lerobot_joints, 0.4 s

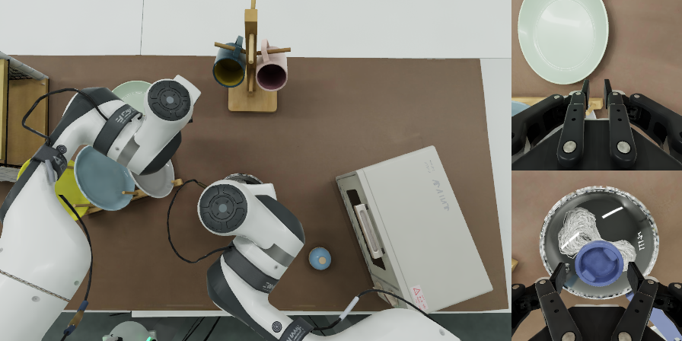R joints 18 18 29 -101 -11 118 88, 446 42 130, 1 0 -100, -58 -81 0, 76. L joints -20 26 -6 -91 27 117 -45, 673 248 103, 15 32 -94, 21 -93 -29, 22. Camera 451 0 864, 12 -1 -99, 0 -100 1
{"right_j1.pos": 18.2, "right_j2.pos": 18.0, "right_j3.pos": 29.5, "right_j4.pos": -101.2, "right_j5.pos": -10.5, "right_j6.pos": 117.5, "right_j7.pos": 87.8, "right_grip.pos": 87, "left_j1.pos": -20.1, "left_j2.pos": 25.5, "left_j3.pos": -6.4, "left_j4.pos": -91.4, "left_j5.pos": 27.4, "left_j6.pos": 117.3, "left_j7.pos": -45.1, "left_grip.pos": 25}

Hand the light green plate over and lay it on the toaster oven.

{"right_j1.pos": 11.8, "right_j2.pos": 0.8, "right_j3.pos": 29.1, "right_j4.pos": -111.6, "right_j5.pos": 1.0, "right_j6.pos": 121.2, "right_j7.pos": 77.8, "right_grip.pos": 87, "left_j1.pos": -22.2, "left_j2.pos": 26.2, "left_j3.pos": -5.8, "left_j4.pos": -92.1, "left_j5.pos": 32.2, "left_j6.pos": 116.0, "left_j7.pos": -44.1, "left_grip.pos": 25}
